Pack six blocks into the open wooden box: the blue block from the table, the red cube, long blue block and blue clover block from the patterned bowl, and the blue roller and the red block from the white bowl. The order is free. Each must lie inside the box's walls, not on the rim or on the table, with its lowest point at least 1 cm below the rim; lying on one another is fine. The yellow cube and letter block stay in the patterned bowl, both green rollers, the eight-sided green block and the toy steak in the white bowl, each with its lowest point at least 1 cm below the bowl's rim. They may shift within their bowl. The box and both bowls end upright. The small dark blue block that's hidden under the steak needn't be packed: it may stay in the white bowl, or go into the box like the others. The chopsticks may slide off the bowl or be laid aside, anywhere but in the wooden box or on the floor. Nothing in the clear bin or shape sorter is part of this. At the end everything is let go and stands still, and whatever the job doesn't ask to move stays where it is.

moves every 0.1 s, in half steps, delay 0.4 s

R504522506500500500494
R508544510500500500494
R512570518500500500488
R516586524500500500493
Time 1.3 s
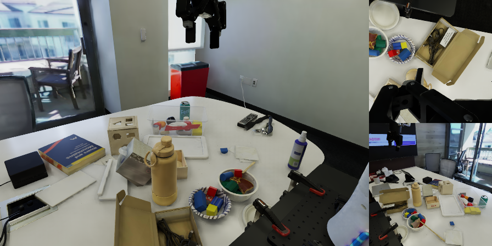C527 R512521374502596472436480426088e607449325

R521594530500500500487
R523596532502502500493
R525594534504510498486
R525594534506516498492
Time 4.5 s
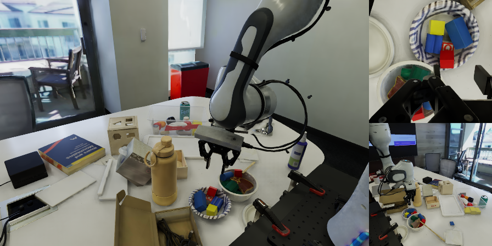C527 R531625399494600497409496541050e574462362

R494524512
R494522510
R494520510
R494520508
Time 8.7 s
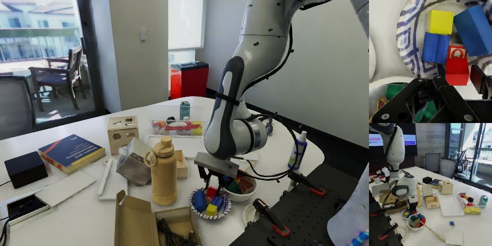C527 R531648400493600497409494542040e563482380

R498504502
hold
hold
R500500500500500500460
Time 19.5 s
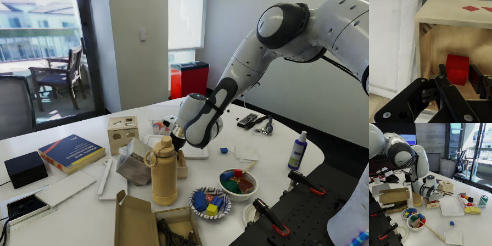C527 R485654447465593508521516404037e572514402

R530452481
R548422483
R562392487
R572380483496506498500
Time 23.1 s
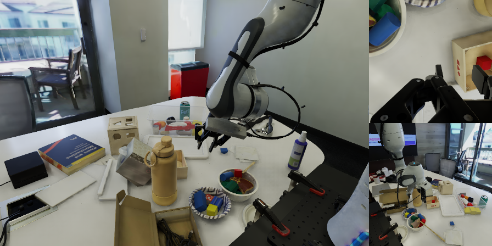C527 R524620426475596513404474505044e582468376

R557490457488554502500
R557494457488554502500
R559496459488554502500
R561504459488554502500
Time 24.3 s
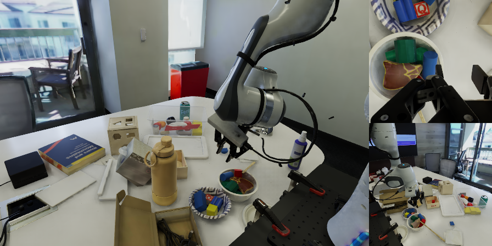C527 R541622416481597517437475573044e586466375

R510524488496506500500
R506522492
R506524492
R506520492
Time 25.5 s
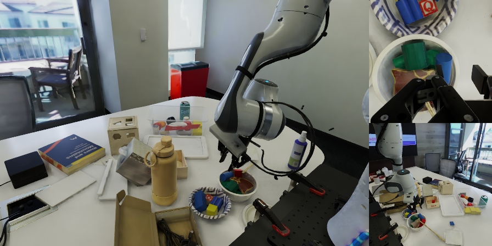C527 R543630415482597516442476578044e586473383

R514508494
R514508492
R514518492498498500492
R514530492498498500492
R514530492498498502494
R510534492
R508534494
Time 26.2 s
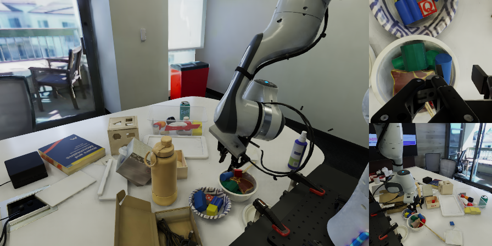C527 R543631415482597516443476578042e586474385

R506532494496496502500
R504530494496496502500
R506528494498494502500
R508524496
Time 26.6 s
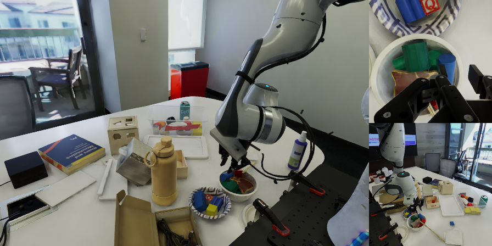C527 R544634415481597516443476578036e587477388

R510524496
R510522496
R510518496e504512510
R510514496e504508508
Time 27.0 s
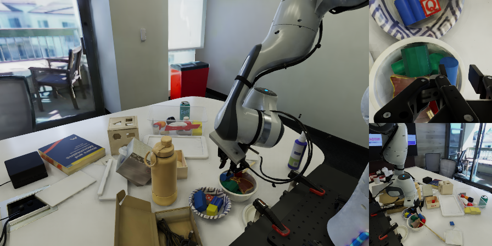C527 R543637415480597516443475578036e587480391

R512510494
R510506492
R506504490
R506504490
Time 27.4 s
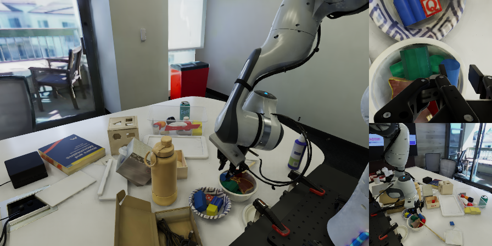C527 R543639415479597516442475578036e587482392

R506504490
R506504490
R506506490
R506506490
R506504490
R506504492
R506502494
R506502494
R504510494496498500500
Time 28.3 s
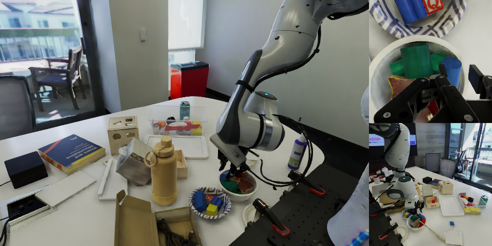C527 R543640415479597515442475577036e588483393

R502518496494496500500
R502522496494494502500
R500522498494494502500
R500524498494496502500
R500524498494496502500
R500526500
R500522500
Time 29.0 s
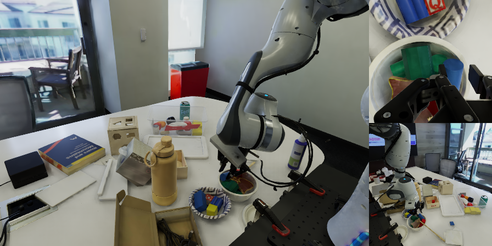C527 R543641415479597514441476577036e588484394

R502516500
R504510498
R506506498
R506506498
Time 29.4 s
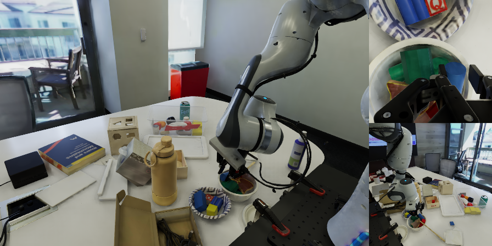C527 R542644415478597513441476577036e588486395

R506504498
R506504498
R506504498
R506504498
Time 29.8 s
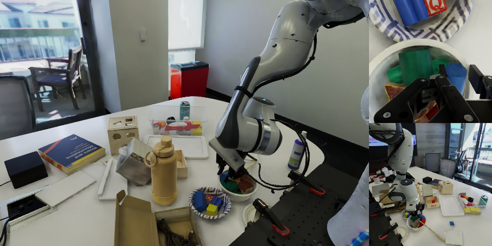C527 R542645415478597513441476577036e588488396

R506504496
R506504496
R506504496
R504504496
R502504496
R502502496
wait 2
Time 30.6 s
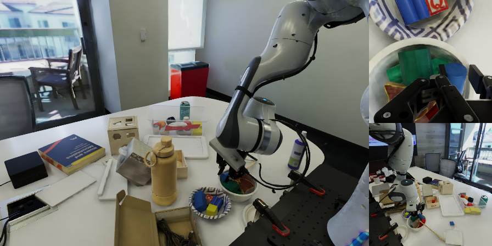C527 R542645415478597513440476576036e588488396

hold
hold
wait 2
R500502498500500500465
R498502498500500500465
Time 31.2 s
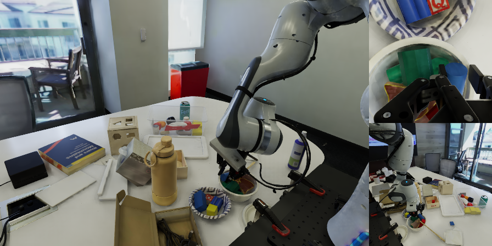C527 R543645415478597512440477576036e589488396

R498502498500500500467
R498500500500500500472
R498500500500502500472
R498500500500502500472
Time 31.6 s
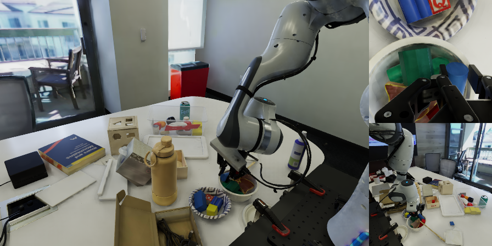C527 R543645415478597512439477576028e589488397

R496480490
R494460482
R484438480500496498490
R476418480502490498490
R470414493504476494490
R470418501506462492490
R474430506506454490490
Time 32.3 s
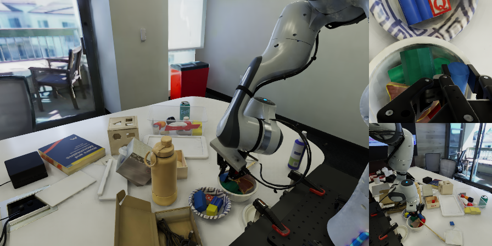C527 R542644414477597511439477576028e589486395

R478442510506450490490
R482454516506448490490
R480460520506446492490
R478466522506446494490
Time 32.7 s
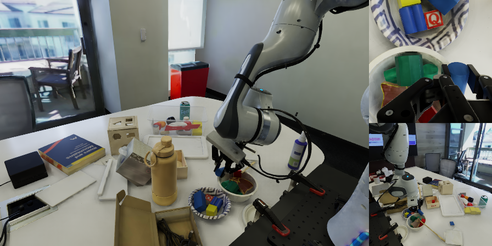C527 R536636413476597507427478565028e587478389

R476468522506446496490
R474470522506446498490
R472472523506446498490
R472472523506444498490
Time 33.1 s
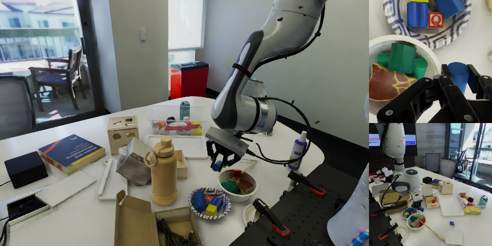C527 R533632414478598500410480539028e584472383

R472472525506444500490
R472474525506446500490
R473474527504446502490
R471476527504446502490
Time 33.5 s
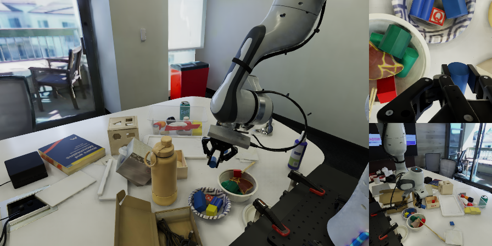C527 R530630416479598496403479515028e585471382

R466478525502446504490
R462482525502446506490
R458486523502446506490
R456490523502446508490
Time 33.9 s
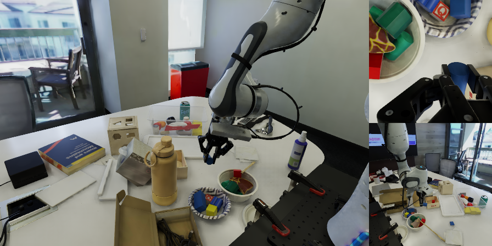C527 R527628419480598491403479487028e586472382

R454492523502446508490
R454494523500446510490
R454494523500446512490
R452496525500446512490
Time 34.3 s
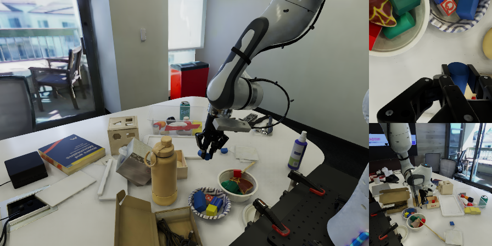C527 R525626422482597486411478460028e588472384

R452498525500446512490
R450498525500446514490
R448498523500446514490
R448500523500446514490
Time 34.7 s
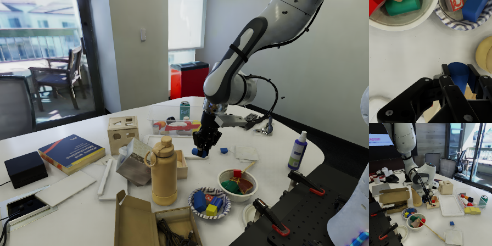C527 R521625425482597481427474437028e590476387

R448500523500446516490
R448502523498446516490
R448504523498448518490
R448506523498448518490
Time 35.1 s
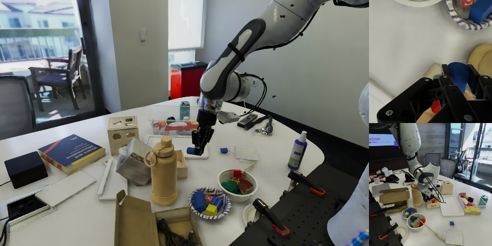C527 R518626428483595476449470420028e592480392

R446508523500448518490e491550530
R442510523500448520490
R438510523498448520490
R432518523498452518490
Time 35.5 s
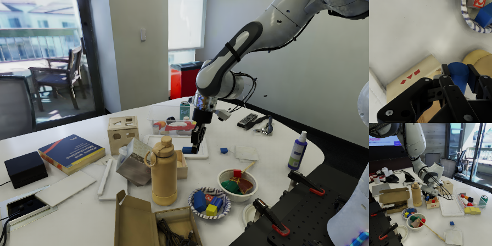C527 R514626431484594470475467409028e593486396

R430522525498456518490
R438520521500470514490
R440524515500480510490
R444522511502488504490
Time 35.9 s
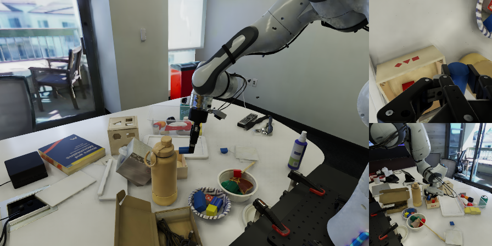C527 R510628434484592465502465406028e593493400

R444520507502492502490
R450512503
R456512501
R462512501
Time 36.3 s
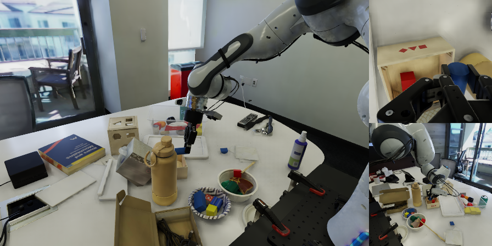C527 R507632437483591462516464408028e592500403

R466514501
R468512501
R470514501
R470514501
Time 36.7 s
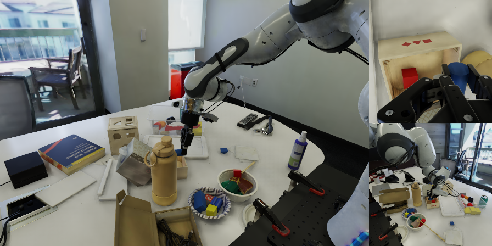C527 R503634437483591461517464408028e590503404

R472512501
R472508501
R472504501
R474500500
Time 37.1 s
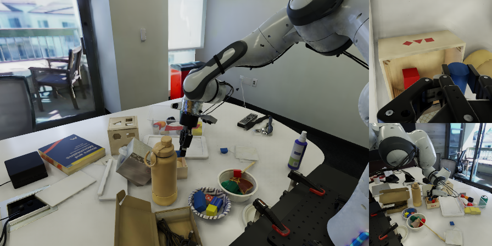C527 R502636437483590461517464408028e589505405

R476500500
R476500498
R476500498
R476500498
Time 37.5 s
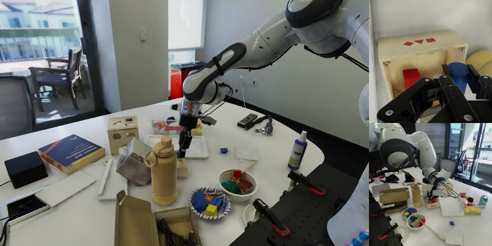C527 R502637438483590461517464408028e589506405

R476500498
R476500498
R478500498
R484500500
R492498502
R500498504
R504498504
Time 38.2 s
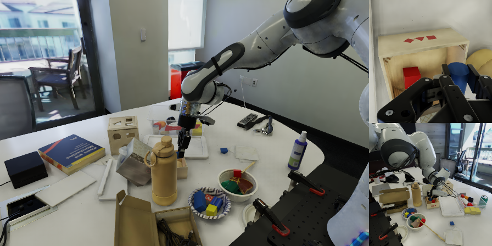C527 R500637437484591462519465408028e587507405

R506498502
R504498502
R502496500
R502496500
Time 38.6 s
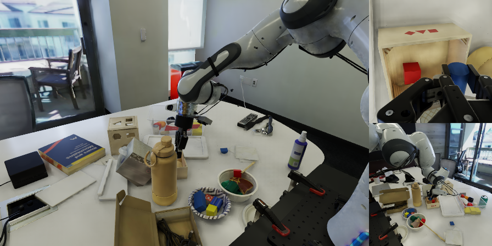C527 R498637437485591463520466408028e585507404

R502496498
R502496498
R502496498
R502496498
R502496498
R502496498
R492516500
R482534500
R474552500
R466568503
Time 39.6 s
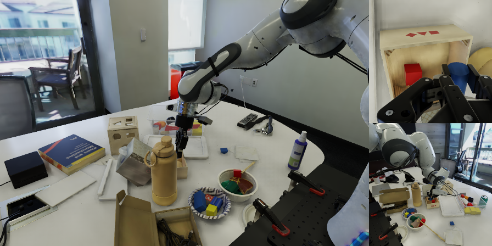C527 R499637438485592463519466408028e585507404

R462578503
R460584503
R464578505
R468570507
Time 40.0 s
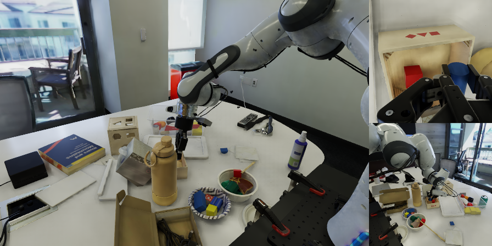C527 R498641437485591462518465408028e583510405

R474558508
R478546510
R484532512
R488522512
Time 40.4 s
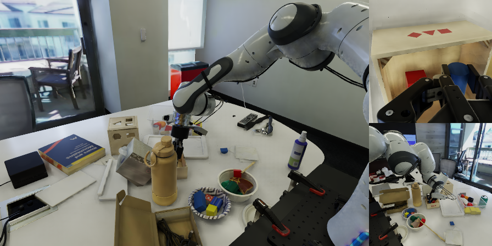C527 R494651436484591461518464408028e579518405

R490516510
R492512508
R494512506502498500514
R494510504502498500507
